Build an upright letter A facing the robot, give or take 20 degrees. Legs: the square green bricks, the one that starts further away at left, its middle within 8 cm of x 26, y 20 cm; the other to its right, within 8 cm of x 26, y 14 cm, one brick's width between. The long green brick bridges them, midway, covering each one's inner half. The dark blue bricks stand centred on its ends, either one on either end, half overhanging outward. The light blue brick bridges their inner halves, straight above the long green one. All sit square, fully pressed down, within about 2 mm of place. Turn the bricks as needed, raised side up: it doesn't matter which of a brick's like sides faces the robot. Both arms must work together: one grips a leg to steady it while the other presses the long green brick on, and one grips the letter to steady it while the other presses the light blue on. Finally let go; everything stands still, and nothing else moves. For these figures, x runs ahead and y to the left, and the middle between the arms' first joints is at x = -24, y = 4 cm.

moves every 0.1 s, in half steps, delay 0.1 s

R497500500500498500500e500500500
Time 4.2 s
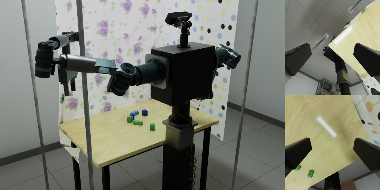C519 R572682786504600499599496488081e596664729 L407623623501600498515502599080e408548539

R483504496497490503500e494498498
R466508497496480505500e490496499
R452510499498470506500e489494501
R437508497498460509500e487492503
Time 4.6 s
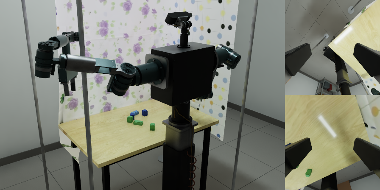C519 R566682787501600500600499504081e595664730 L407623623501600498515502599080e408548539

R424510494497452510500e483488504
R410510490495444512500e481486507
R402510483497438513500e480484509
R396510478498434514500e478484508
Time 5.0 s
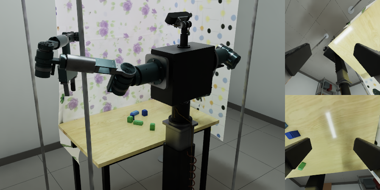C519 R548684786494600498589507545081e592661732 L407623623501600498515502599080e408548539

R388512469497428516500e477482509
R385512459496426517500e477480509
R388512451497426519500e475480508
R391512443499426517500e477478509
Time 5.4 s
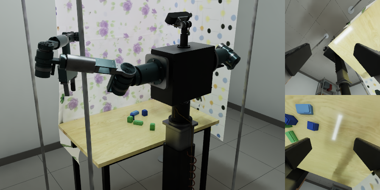C519 R524687780484598490548516586081e588657735 L407623623501600498515502599080e408548539

R393512437499426517500e475476511
R399512431499426520500e475476511
R408516426497428519500e478476511
R420516428497434519500e478476511
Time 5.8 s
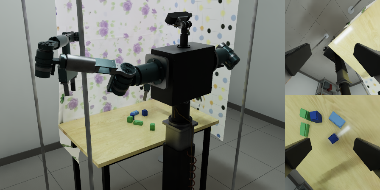C519 R502690766478595479490519598081e584652737 L407623623501600498515502599080e408548539

R426516426497436519500e480476509
R438520430499440517500e480476509
R446520434499444517500e481476507
R455522439499450517500e482476509
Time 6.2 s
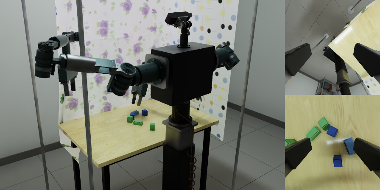C519 R488694752477592468445515582081e580646740 L407623623501600498515502599080e408548539

R463522448500456516500e484478507
R469522453498460514500e482478506
R476522460498466512500e485480506
R481522466499470510500e486482504
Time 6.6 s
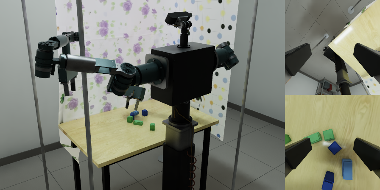C519 R481699744478590461421507561081e577642742 L407623623501600498515502599080e408548539

R485518474499474510500e487484503
R487514479501480508500e490486502
R490512484501486506500e493490502
R493508486499490504500e493492499
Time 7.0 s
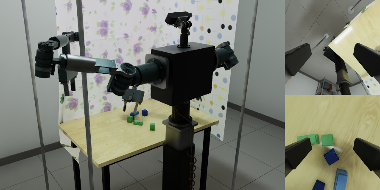C519 R478703741478589459412500547081e575639744 L407623623501600498515502599080e408548539

R496504489499494502500e494496498
R498502490e495498496
R496500492
R498498490
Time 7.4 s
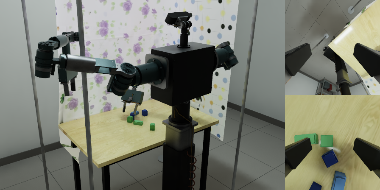C519 R478703741479588458411500545081e575638744 L407623623501600498515502599080e408548539

R498498490
R498500490
R498500493
hold
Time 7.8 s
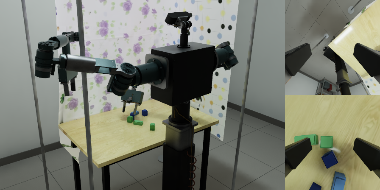C519 R478703740479588458411500545081e575638744 L407623623501600498515502599080e408548539

hold
hold
hold
R505504491500502500478
R508510484500502500478
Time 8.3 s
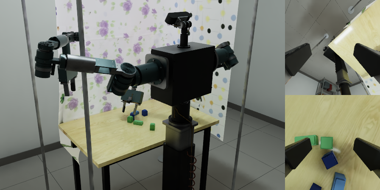C519 R478703738478588458411500545066e575639743 L407623623501600498515502599080e408548539

R508512484500502500480
R507510488500502500485
R505518491500500500495
R501528496
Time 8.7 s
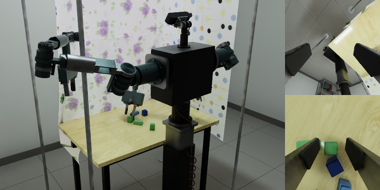C519 R479705735478588458411499546048e577642742 L407623623501600498515502599080e408548539

R500528497
R501528498
R501528498
R500526500
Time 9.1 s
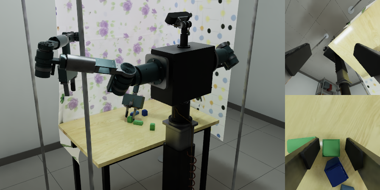C519 R479712736478588458411500546048e577642741 L407623623501600498515502599080e408548539

R500520500
R500516497
R498510499
R500508500
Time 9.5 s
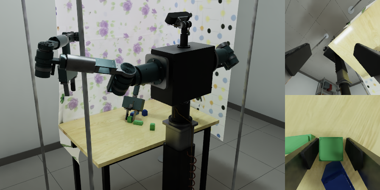C519 R479716735478588458411500546048e576642741 L407623623501600498515502599080e408548539

R500504500500500500460
R500500500500500500460
R500500500500500500470
R500500500500500500470
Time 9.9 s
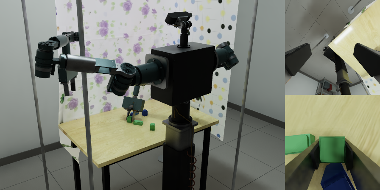C519 R479716736478588458411500546031e576642740 L407623623501600498515502599080e408548539

R500500500500500500470
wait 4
R500468500
R500438500
R474438468502514501490
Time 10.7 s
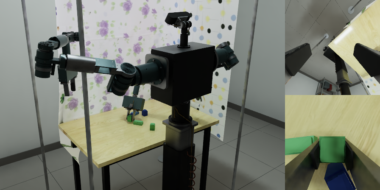C519 R479709734478588457411500546031e576643739 L407623623501600498515502599080e408548539

R447444435502528501490
R432470407500536500490
R419492388500542500490
R433520403499534502490
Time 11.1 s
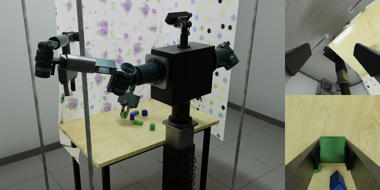C519 R465703718468589467428500570032e574645733 L407623623501600498515502599080e408548539

R447540422499524502490e479500456
R475550455498512499490e487496481
R499552489
R503536500
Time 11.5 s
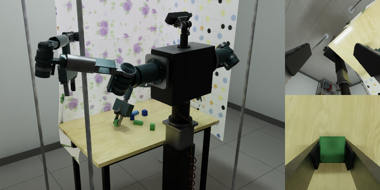C519 R458712709463588470436499577032e570645726 L407623623501600498515502599080e408548539

R501522498
R500514500
R500510500
R500506500
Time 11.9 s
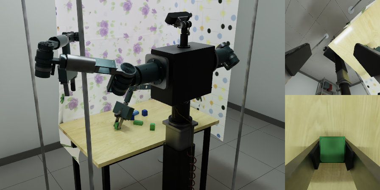C519 R458716709464588470436500577032e570645725 L407623623501600498515502599080e408548539

Re501496511
Re501496511
hold
hold
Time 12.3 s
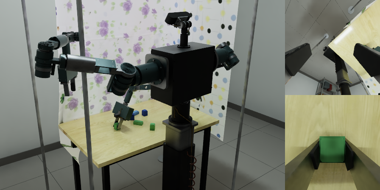C519 R458716707463588469435500576032e570645726 L407623623501600498515502599080e408548539

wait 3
R500500500500500500524
R500500500500500500524
R500500500500500500514
hold
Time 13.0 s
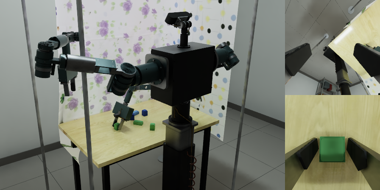C519 R458716707464588469435500576054e570645726 L407623623501600498515502599080e408548539

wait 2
R500480500
R500462500
R499448502
R499442502
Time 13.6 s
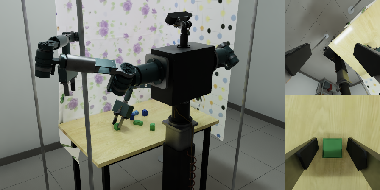C519 R458709707464588469436500576054e570644728 L407623623501600498515502599080e408548539

R499454502
R499468502e501488521
R500484500e500490518
R500496503
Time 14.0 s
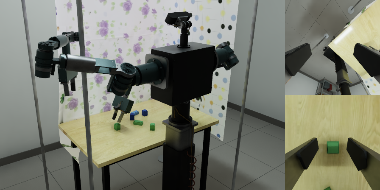C519 R458701707463588469435500576054e570642730 L407623623501600498515502599080e408548539

hold
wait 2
R508500499500498500500e504506501
R531500494501488498500e517518501
R559502489501476498500e533532501
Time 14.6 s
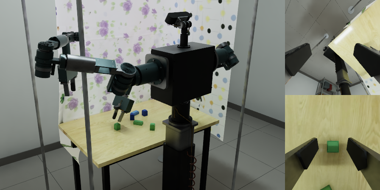C519 R461701706465588468432500573054e573645731 L407623623501600498515502599080e408548539

R584502487501468498500e548546501
R607502487504462498500e561554499
R627502491504458498500e571558496
R639502496504456498500e578556494
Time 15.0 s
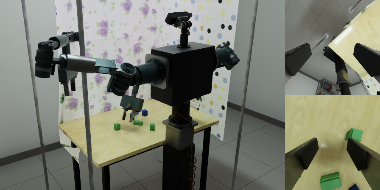C519 R484701703477590462414500551054e584654731 L407623623501600498515502599080e408548539

R638500497506456499500e577550491
R632500501507460498500e573544490
R618498502505466497500e564536488
R591498500504476498500e550526490
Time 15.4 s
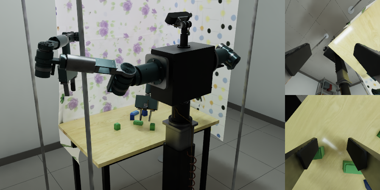C519 R512701703491592461402500521054e597663729 L407623623501600498515502599080e408548539

R552500499503486500500e532514496
R518502500e513506497
R504500501
hold
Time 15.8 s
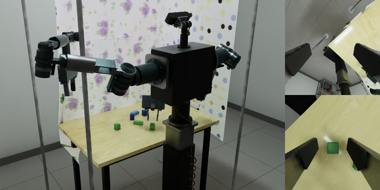C519 R519701703494592462401500515054e603665728 L407623623501600498515502599080e408548539

hold
hold
L498506499e500502497
L489524494502496494500e502508488
L480548486506490489500e504518477
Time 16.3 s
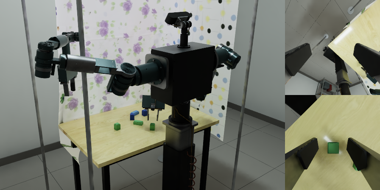C519 R519701703494592462401500515054e603665728 L406624623503600499514501599080e409550537

L469572474506486487500e505526465
L464592462508482484500e508532460
L461616450510478482500e512540451
L463636432510476482500e516548443
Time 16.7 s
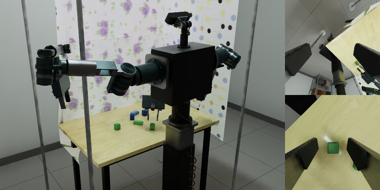C519 R519701703494592462401500515054e603665728 L398644616513599508501492600080e411556529

L471652416511474483500e523554438
L485664396510472485500e530558436
L502676379509470486500e535560436
L526684363506470487500e541558441
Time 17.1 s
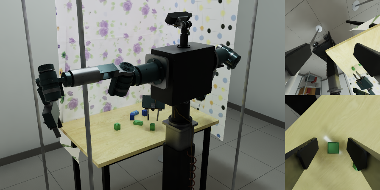C519 R519701703494592462401500515054e603665728 L394679595521596520479484597080e416568516

L550682352503472490500e548566439
L569670357502476494500e553566443
L595660358501478496500e556562448
L619648360497480495500e560558453
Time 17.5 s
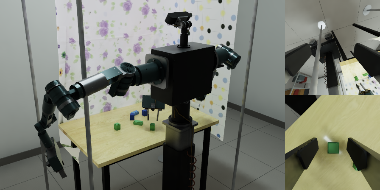C519 R519701703494592462401500515054e603665728 L407717564521594527461483590080e427581504

L632626373497484495500e560554459
L631602393497490497500e555546468
L628584409495492496500e550538474
L613562430497494495500e544532479
